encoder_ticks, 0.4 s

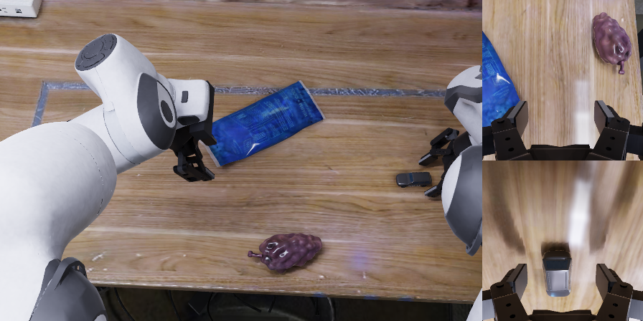R joints -8 34 -11 -113 40 128 -6, 544 -355 30, -4 45 -89, -100 -6 2, 64. L joints -7 -1 -4 -138 -36 135 61, 479 95 208, 0 -42 -91, -100 0 0, 62. Camera -17 18 1144, 46 2 -89, 4 -100 0
1955,2439,1924,757,2505,3509,1974,64,1971,2032,2007,481,1638,3586,2741,62

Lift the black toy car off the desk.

1960,2444,1926,752,2508,3537,1970,24,1971,2033,2007,481,1638,3586,2741,62
